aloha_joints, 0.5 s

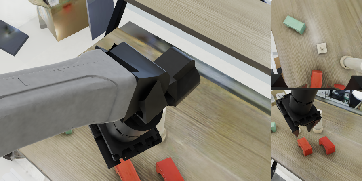R joints -5 72 47 -58 -27 -75, 209 19 77, 16 43 -89, 95 -33 1, 44. Camera -18 -200 621, 49 42 -76, 65 -76 0
[-0.092, 1.256, 0.826, -1.009, -0.463, -1.303, 0.59]

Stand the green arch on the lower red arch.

[0.204, 1.331, 0.998, -1.142, -0.481, -1.457, 0.59]
